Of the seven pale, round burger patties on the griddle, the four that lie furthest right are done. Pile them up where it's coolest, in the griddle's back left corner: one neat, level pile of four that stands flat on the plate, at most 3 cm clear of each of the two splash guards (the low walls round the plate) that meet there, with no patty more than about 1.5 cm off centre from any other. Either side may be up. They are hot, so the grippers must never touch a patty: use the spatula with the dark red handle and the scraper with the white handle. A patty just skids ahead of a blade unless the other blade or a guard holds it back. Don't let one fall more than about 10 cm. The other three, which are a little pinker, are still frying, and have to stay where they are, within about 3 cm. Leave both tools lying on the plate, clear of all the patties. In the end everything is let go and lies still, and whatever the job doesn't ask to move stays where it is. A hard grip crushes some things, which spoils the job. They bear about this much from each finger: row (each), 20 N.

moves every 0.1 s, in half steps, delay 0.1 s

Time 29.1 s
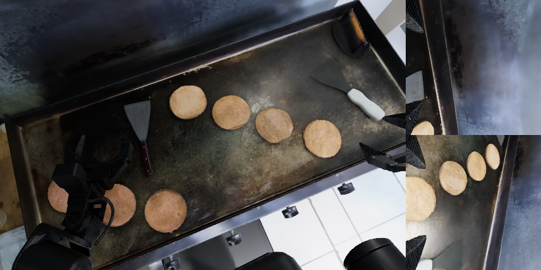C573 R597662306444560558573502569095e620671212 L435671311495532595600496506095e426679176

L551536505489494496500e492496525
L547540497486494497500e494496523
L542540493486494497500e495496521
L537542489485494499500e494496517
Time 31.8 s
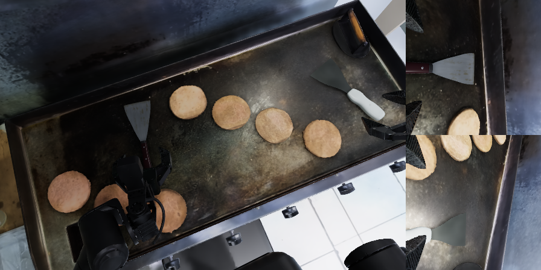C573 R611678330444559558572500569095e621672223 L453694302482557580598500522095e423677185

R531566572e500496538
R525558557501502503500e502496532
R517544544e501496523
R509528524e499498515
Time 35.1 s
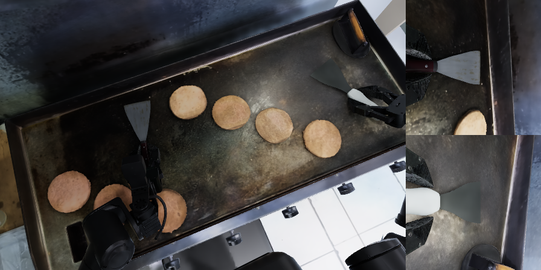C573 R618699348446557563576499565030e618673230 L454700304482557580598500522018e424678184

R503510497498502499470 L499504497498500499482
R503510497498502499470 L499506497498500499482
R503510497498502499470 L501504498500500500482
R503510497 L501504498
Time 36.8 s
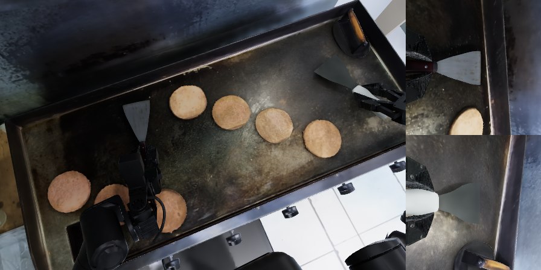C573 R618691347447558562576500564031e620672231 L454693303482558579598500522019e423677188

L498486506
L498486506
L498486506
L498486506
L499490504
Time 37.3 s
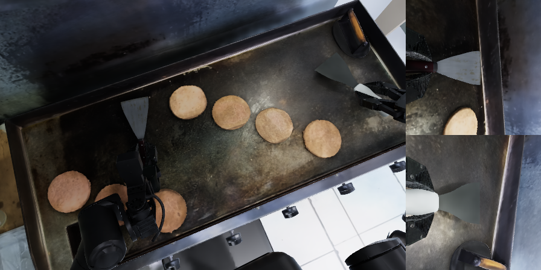C573 R618690347447558563576499565031e621671232 L454691304482557580598500522019e423677189

L499494502
hold
hold
hold
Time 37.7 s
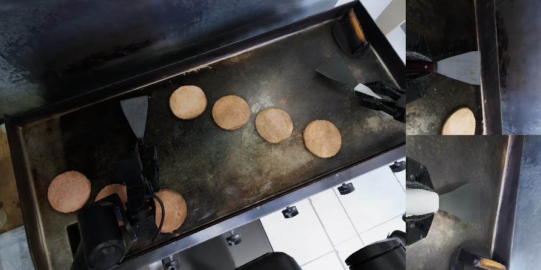C573 R618690347447557563576499565031e621671232 L453690304482557580598500522019e423677189

hold
R495498503500496500490e503498505
R477490511503490499490e504494514
R453482526506482496490e506490527
R427472535508474494490e508484540
R407464538509466492490e508478551
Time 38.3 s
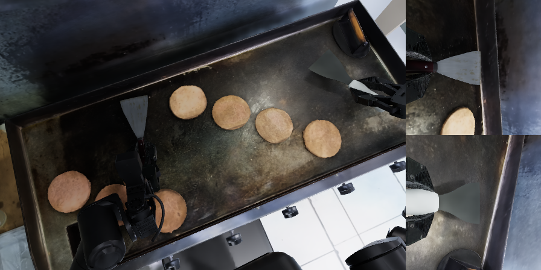C573 R611688350442557559570497571031e621670235 L453690304482557580598500522019e423677189

R394458538510458489490e509472560
R387454536513454485490e511464567
R385454527514452484490e511456567
R391458516513450479490e513448570
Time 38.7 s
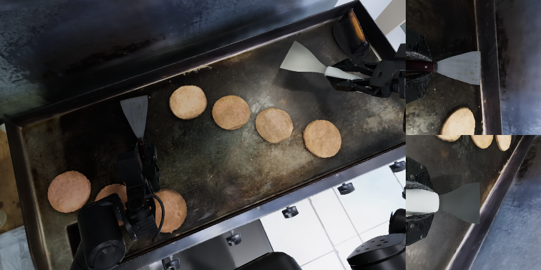C573 R589679357431557544544486588031e623664247 L453690304482557580598500522019e423677189

R403464507513448475490e513438568
R420470499510450472490e514430564
R446478490508454469490e517424556
R473484485509456467490e518420546
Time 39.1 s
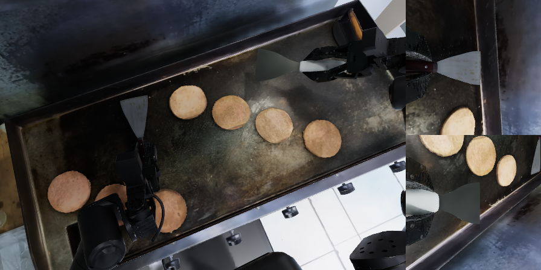C573 R569673356429567522506475597031e626652259 L453690304482557580598500522019e423677189

R502494482505460466490e520416536
R532498481503466465490e520414528
R559498480501472465490e523414514
R583498479499478464490e524416504
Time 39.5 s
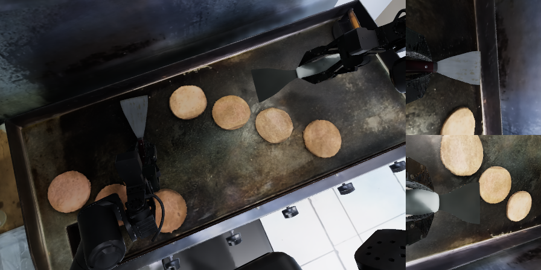C573 R570673351443582505471475592031e630636266 L453690304482557580598500522019e423677189

R604498478498484468490e525420494
R618494474498488470490e525426481
R628492469495494471490e525432475
R628488463495498477490e525440468
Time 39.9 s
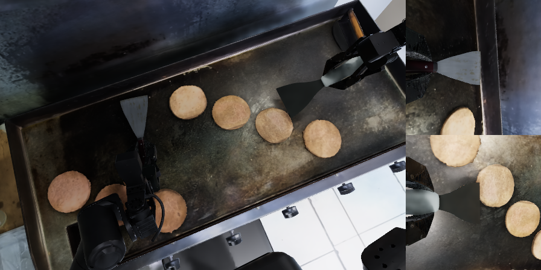C573 R589673344462593496455485588031e634621264 L453690304482557580598500522019e423677189

R627486460496500482490e523448463
R622486458496504482490e521458463
R609488458494506485490e518466464
R594490460495504490490e515474467
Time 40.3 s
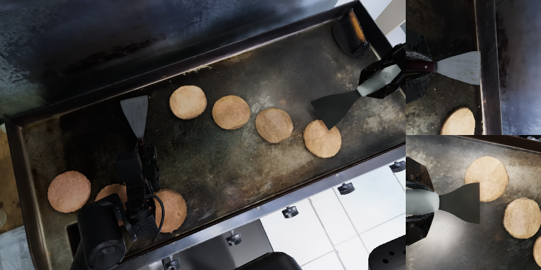C573 R613671335475596492452495588031e639611258 L453690304482557580598500522019e423677189

R577494465496504492490e511480472
R556494472497504495490e510486476
R535496484e505492485
R516498495e503496492
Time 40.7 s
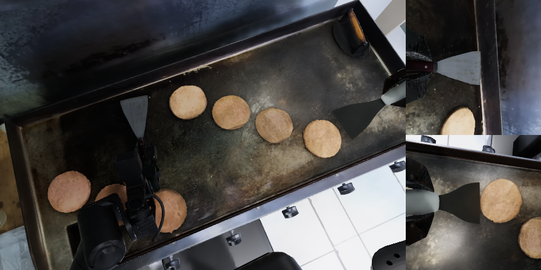C573 R625670329479597489454500589031e641607253 L453690304482557580598500522019e423677189

R509498499
R504500499
R504500499
R504500499
R504500499
R504500499
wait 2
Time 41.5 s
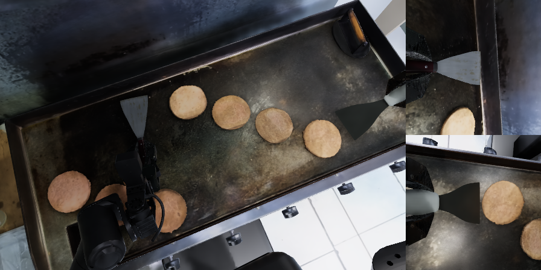C573 R627670328479597489454500589031e641607252 L453690304482557580598500522019e423677189

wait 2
L511498504500502500490e501500509
L541488516501512496490e501496523
L583478528504524493490e499492540
L619464534507534492490e497486558
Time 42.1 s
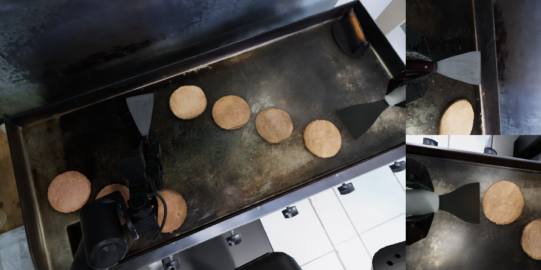C573 R627670328479597490454500589031e641607252 L459688306488556582599498517019e423676193

L652456530508544490490e497478573
L672448522509552492490e495468585
L683448507508558496490e496456594
L689454485504562499490e496444600
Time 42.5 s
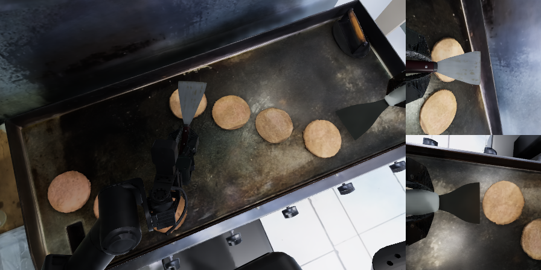C573 R627670328479597490454500589031e641607252 L492679311520552583598490483019e422671207

L678468465503562503490e499432599
L659486448501560509490e499422592
L632506433497558516490e502414587
L602522429496552520490e505410580
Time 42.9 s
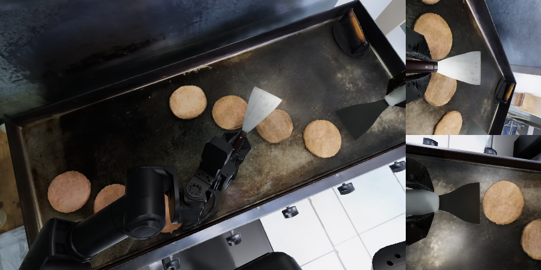C573 R627670328479597490454500589031e641607252 L528674302553552567581492442019e422658226

L571536433492546523490e505408567
L542546438492538525490e507412555
L517546451492530523490e507420542
L503544461493522521490e505434529
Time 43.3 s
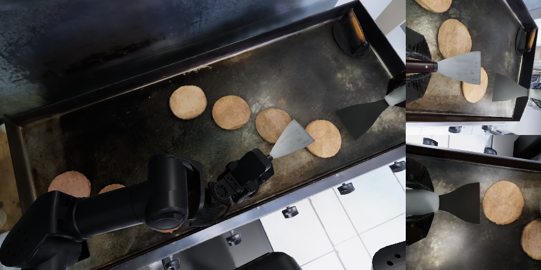C573 R627670328479597490454500589031e641607252 L542681287563564544559497419019e423641238

L493534477494514517490e506450521
L494520487497508509490e503470511
L494510498e499486504
L498506499
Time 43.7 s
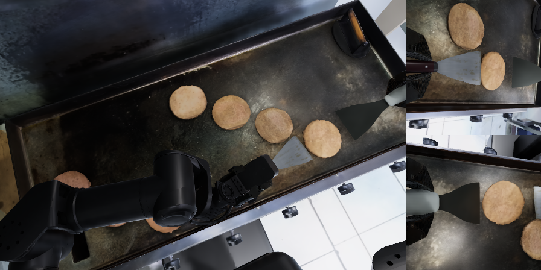C573 R627670328479597490454500589031e641607252 L542686283561571536552500414019e424632242

L498504499
hold
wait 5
R498510499 L501512503
R499522497 L505524504
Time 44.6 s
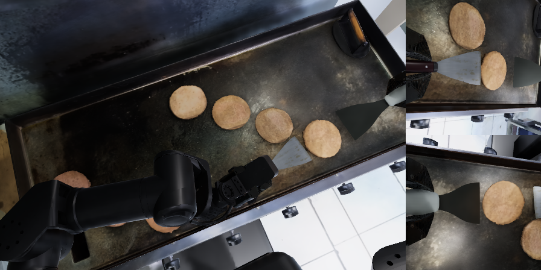C573 R627670329479597490454499589031e641607252 L541687283560571536551500414019e424632242

R499528496 L509532499
R497526495 L510528495
R499522496 L506520496
R499518496 L503514497
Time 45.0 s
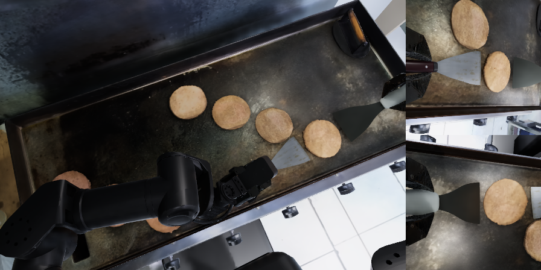C573 R627675328479597490455499589031e641607252 L542692283560571536552500414019e425634242

R490510492 L510508501
R479504489 L517504506
R473500487 L522500510
R473500485 L522500510
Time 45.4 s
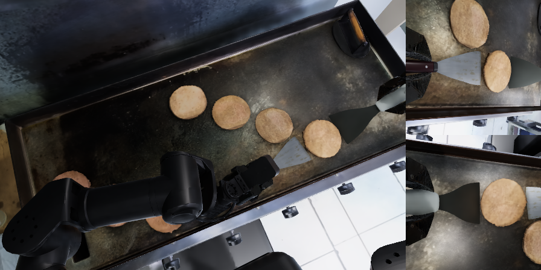C573 R624677327479597490455499589031e642606251 L544693284560571536552500414019e427635243

R472500484 L522500510
R472500484 L520500511
R479500489 L516500508
R479500489 L516500508
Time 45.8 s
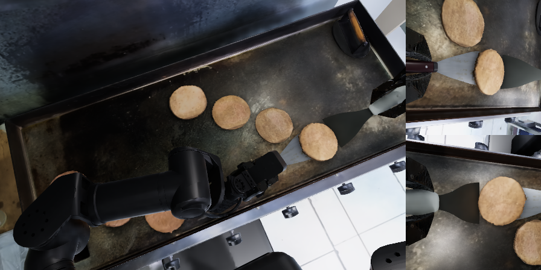C573 R619677324479597490454500589031e642603248 L548693287560571536552500414019e431635246

R475500487e499480491 L518500508
R472502484e499480491 L520500509
R474502483 L522500510
R472500484 L521500511
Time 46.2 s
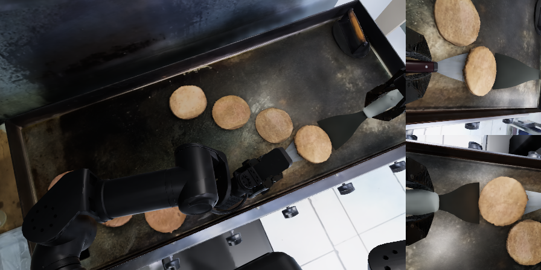C573 R614677322479597490455499589031e642601246 L552693289560571536552500414019e434635247

R471500486 L521500511
R479500489 L516498508
R496484499 L506486502505500491490
R511466506 L499472497513500481490
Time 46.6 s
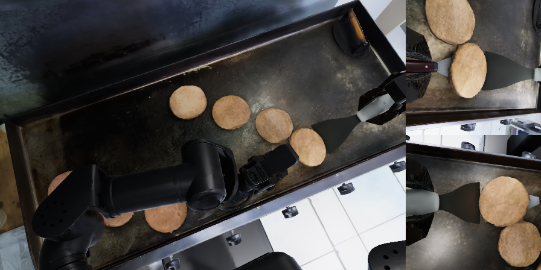C573 R610677319479597489454500589031e643599245 L555693291561570537552500414019e437636248

R520430515 L496454494513500475490
R523404518 L499438491513500475490
R513434519 L501456498507500485490
R500478513 L501484496
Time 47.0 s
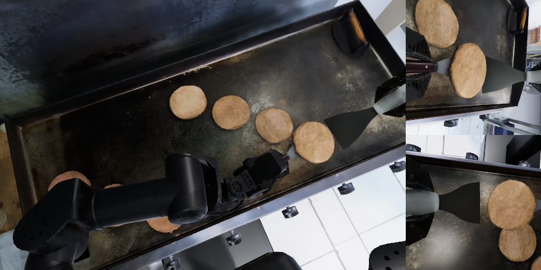C573 R615664321480597489455501589031e642599245 L554684290570557543552500414019e429639243

R496500501 L503496499
hold
hold
hold
hold
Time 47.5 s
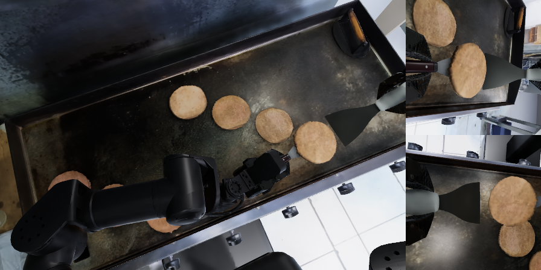C573 R615663322479597489455500589031e642599245 L554683290571556542551500414019e428639242

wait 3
L494500504501498498490e495504496
L476500515499492496490e482506485
L447502533496484494490e465510471
L418506549492474491490e449514456
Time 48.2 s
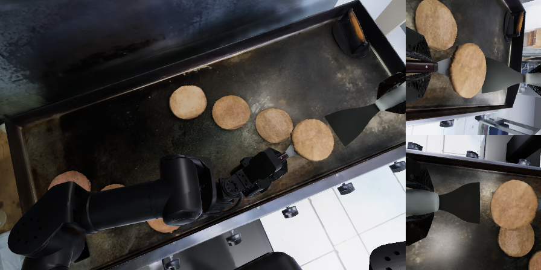C573 R614662322479597490454500589031e642599245 L551683292571555545555498416019e425640240

L390508556491468489490e438514439
L362514559489462488490e429514423
L337518559489456488490e426510408
L314524552491452489490e424504394
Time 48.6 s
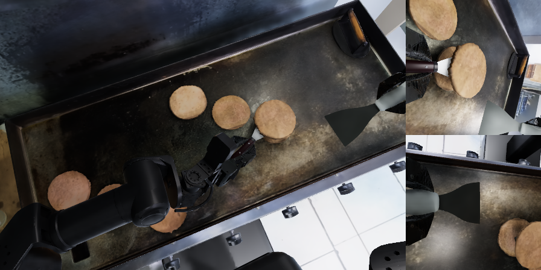C573 R614662322479597490454500589031e642599245 L527685304562553557573488432019e413642227

L291528538492450491490e426496380
L274530521492448493490e434486370
L262526505492446497490e444472365
L257522484495446503490e455460365
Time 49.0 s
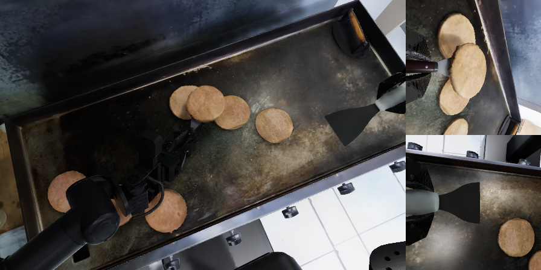C573 R614662322479597490454500589031e642599245 L483690311541554574591480464019e399640203

L257514463496448505490e467448365
L265508445497452508490e480438371
L278496434498454512490e491430381
L298486424497458514490e502426393
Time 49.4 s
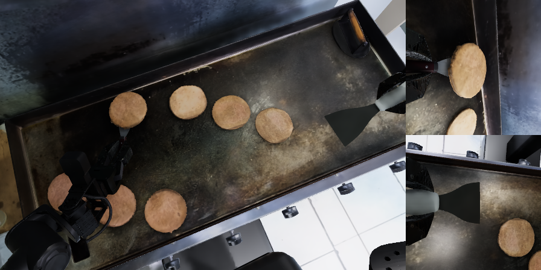C573 R614662322479597490454500589031e642599245 L434692303510556582599483500019e393630177

L320476421499464515490e510426406
L344468424499470515490e516428421
L373466432499474515490e518434441
L403470442497480514490e517442457
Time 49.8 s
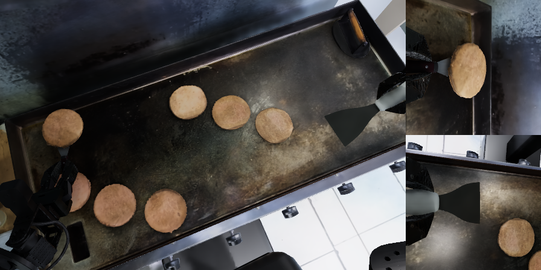C573 R614662322479597490454500589031e642599245 L398687288483556581597493525019e395616159

L433480454497486509490e515458469
L460482474500492506490e510476482
L484492490e505490491
L497498497
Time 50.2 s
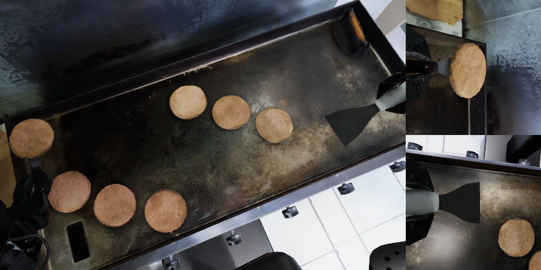C573 R614662322479597490454500589031e642599245 L386683281473556578594499533019e397608153

hold
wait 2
L496500507489498496490
L492500516475496492490
L489484534476496490490
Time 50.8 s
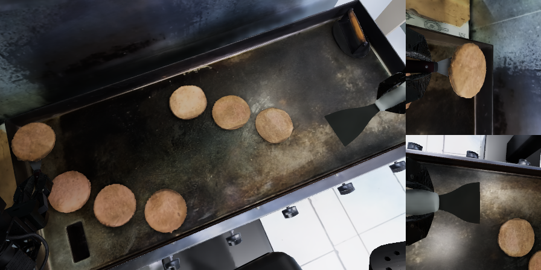C573 R614662322479597490454500589031e642599245 L386685280473563573594500535019e396609155

L487478538478494490490
L489482534476494490490
L492482535476496490490
L487464538475498487490
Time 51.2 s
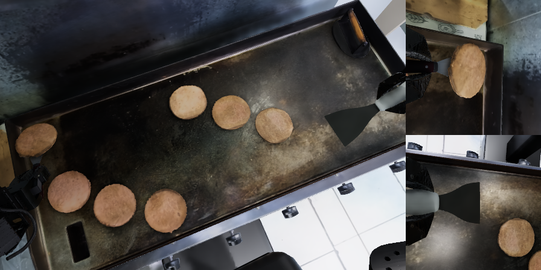C573 R614662322479597490454500589031e642599245 L384685284476579556592501539019e393619169

L489448540472498484490
L494452523484498490490
L504472501497500497490
L506494475494500498490
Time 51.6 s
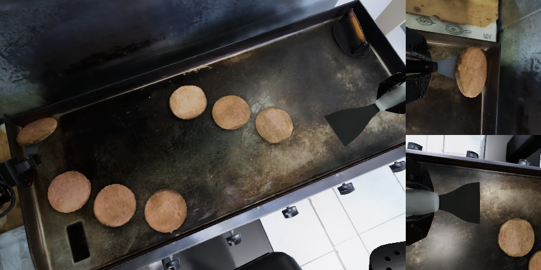C573 R614662322479597490454500589031e642599245 L383678288482589542592499540019e392625188

L510498472492500497490
L510498472492502497490
L509498473494502498490
L509500473
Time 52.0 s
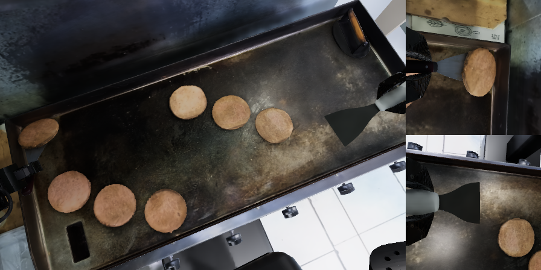C573 R614662322479597490454500589031e642599245 L385678283484591538592500539019e392624185

L510502472
L512506470
L511504472
L511504472
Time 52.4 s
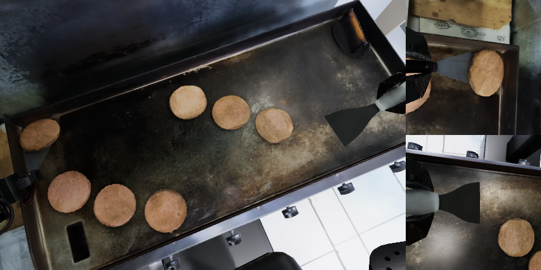C573 R614662322479597490454500589031e642599245 L387678277484591538592500539019e391622180

L511502472
L510502476
L510504476502500501490
L511508474504500501490
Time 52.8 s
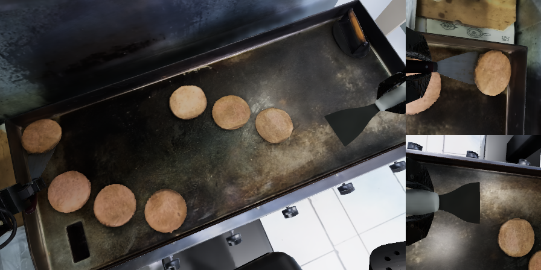C573 R614662322479597490454500589031e642599245 L389679272484591538592500539019e392620173

L510510472505500504490
L510510472505500504490
L508510477
L508510477502502501490
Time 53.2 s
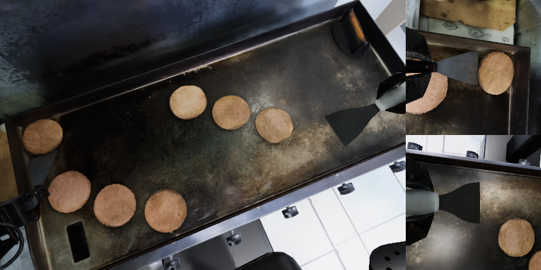C573 R614662322479597490454500589031e642599245 L391680268482589542592500540019e393615165

L510510478504502501490
L507512473503500503490
L510512476504500501490
L508510475
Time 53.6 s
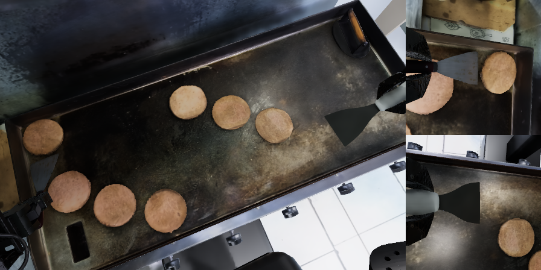C573 R614662322479597490454500589031e642599245 L393681264481587545592499539019e395611158

L506508481501500503490
L511476485515504507490
L519444481528508511490
L510458482518504508490
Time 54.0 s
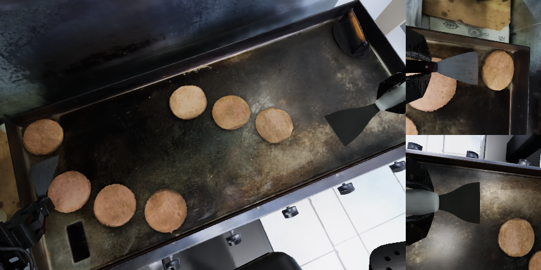C573 R614662322479597490454500589031e642599245 L395678261480582553593499537019e399606151

L506490487
L503502499
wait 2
R499502502e499502502
R495508503499502504490e501510504
R491518503497502508490e502520507
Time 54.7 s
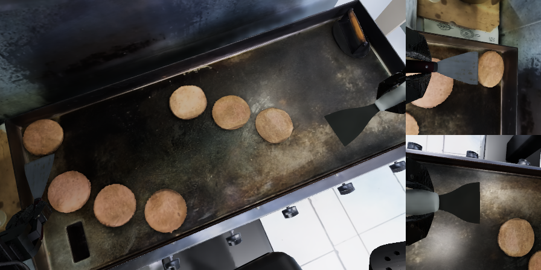C573 R614663322479597489454500589031e642600245 L396674260478579557593500536019e403602144

R485526508496502511490e501528511
R475530511496502513490e499534516
R468536513495502515490e497538522
R461536516494500517490e493540527
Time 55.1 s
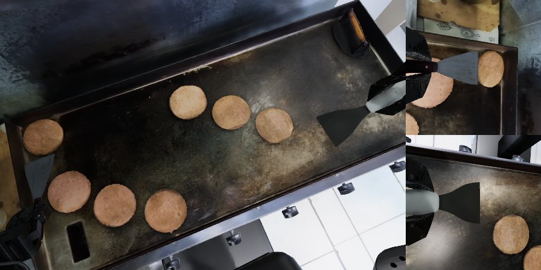C573 R610669323471595487455499590031e642605248 L396674260478579557593499536019e403602144

R453534522497496516490e488538536
R445530526497494514490e484534541
R442524529496494511490e478528547
R442518533497492508490e474520552
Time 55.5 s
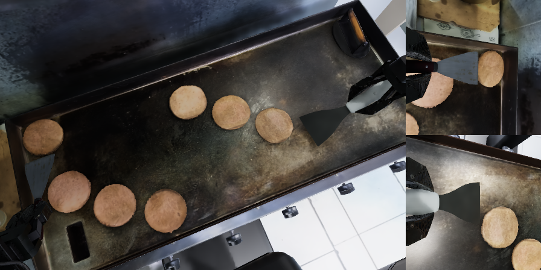C573 R601676326462591482453498589031e640612255 L396674260478579557593499536018e403602144

R446510537498490506490e470510553
R453504535497490501490e468498552
R460494537501492496490e467486548
R468478544506492494490e469474542
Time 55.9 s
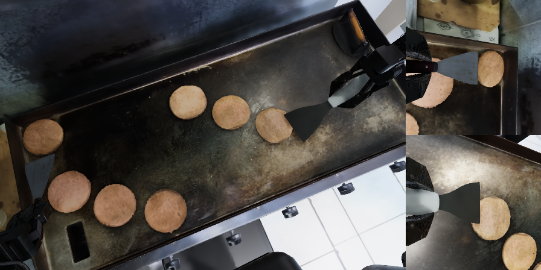C573 R591680332462589477448500585031e634614265 L396674260478579557593499536018e403602144

R480468546507494492490e470468539
R492466542508496490490e473466531
R500466538508496490490e475464523
R506466534508498490490e479466518
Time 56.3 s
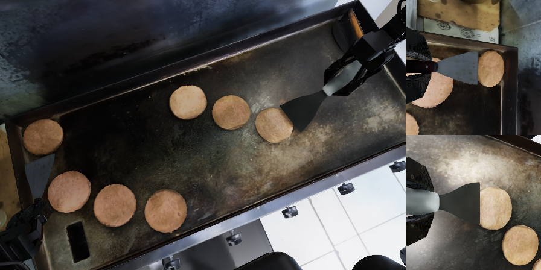C573 R588675340468592479444500583031e629608272 L396674260478579557593499536018e403602144

R509468528508500490490e484470511
R508474522506500494490e489478509
R506484515e492486506
R504492508e495494503
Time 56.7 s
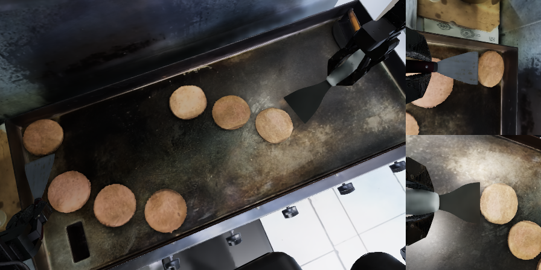C573 R589670344473595482444500583031e626603274 L396674260478579557593499536018e403602144

R503496503
hold
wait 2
L507502504500502500490e497504503
L527510522503508497490e489516515
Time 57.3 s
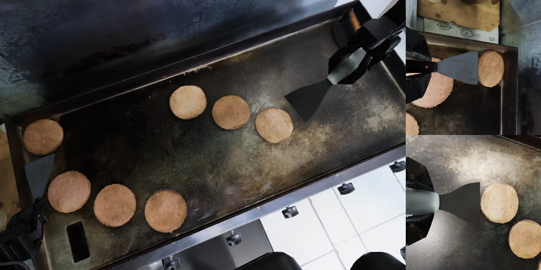C573 R590670345474595483444500583031e626603274 L396675260479579557593499536018e402603145

L554518546506516494490e477532530
L586524565508524490490e468544551
L614524581510532489490e464554568
L641522589510538489490e464558587
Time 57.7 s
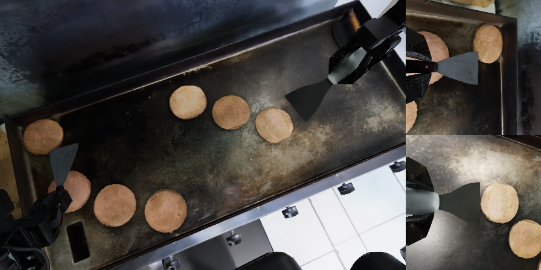C573 R590670345474595483444500583031e626603274 L409679270491578562597493523018e398609152

L666518589512544489490e467558605
L685510583513548492490e476550616
L699506567513552494490e486542628
L709504549512556496490e498532637
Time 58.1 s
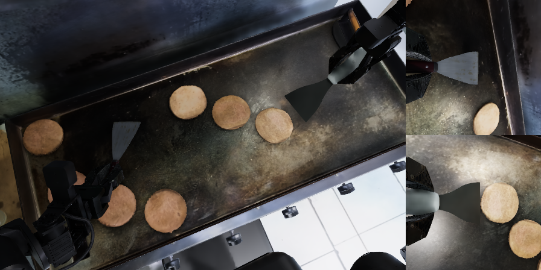C573 R590670345474595483444500583031e626603274 L444682287517572567599486490018e392620174

L707502529510556501490e510520640
L697502511511554506490e521508638
L678504492510552508490e529496626
L656510476509548510490e535488609
